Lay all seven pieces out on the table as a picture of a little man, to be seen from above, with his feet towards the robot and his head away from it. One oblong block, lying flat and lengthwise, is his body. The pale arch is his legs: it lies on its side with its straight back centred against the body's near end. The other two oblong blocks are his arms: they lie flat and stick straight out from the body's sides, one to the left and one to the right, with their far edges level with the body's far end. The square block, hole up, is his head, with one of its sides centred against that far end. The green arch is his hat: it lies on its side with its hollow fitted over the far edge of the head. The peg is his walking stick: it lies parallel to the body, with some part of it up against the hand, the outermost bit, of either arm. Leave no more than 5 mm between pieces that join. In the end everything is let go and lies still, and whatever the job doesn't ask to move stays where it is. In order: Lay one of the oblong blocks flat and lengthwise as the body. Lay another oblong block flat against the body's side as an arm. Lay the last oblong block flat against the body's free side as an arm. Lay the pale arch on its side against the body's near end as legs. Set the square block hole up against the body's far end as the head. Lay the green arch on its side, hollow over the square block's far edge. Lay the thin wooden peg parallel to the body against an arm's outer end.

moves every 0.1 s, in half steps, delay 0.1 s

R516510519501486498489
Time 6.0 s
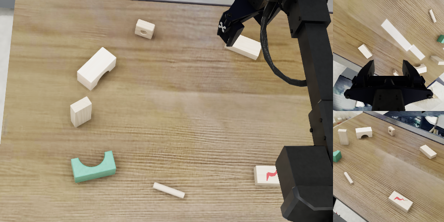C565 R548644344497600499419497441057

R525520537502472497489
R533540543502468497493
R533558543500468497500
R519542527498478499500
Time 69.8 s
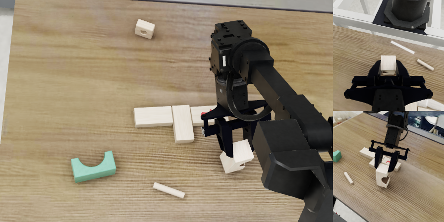C565 R552671311522572434404504472028

R483498500528524486490
R483498500526524485490
R482498501526524485490
R483500500526522485490
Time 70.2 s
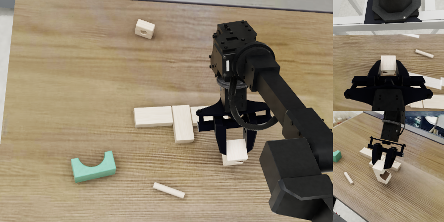C565 R550669311520581444402519492028

R484500501528520483490
R484502501528520483490
R482502501528520483490
R482502501526520485490
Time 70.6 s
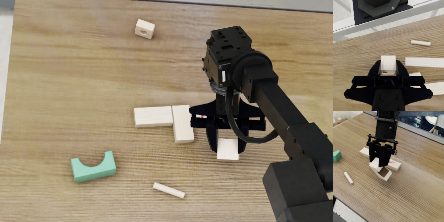C565 R548669312522587456405530513028

R482502501526520485490
R482502501526520485490
R480502500526520485490
R481504498526520485490
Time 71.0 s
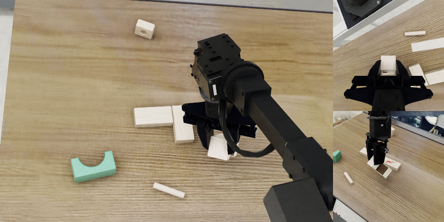C565 R545669312526591468413537534028

R480504500528520486490
R482504501528520486490
R482504501526520485490
R480506500526520485490
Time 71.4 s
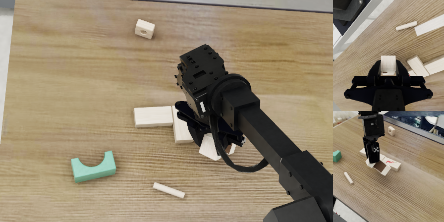C565 R543669313533592480425538554028

R480506500526520485490
R481512498524518485490
R481516498522518484490
R482514494522520484490
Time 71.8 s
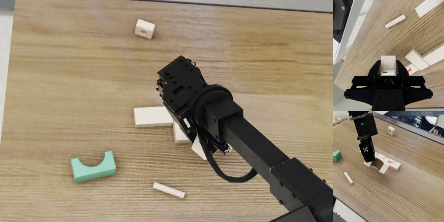C565 R540669313541591490440535572028

R482510494523520483490
R481510498523518483490
R479512502525518484490
R480514500525520484490
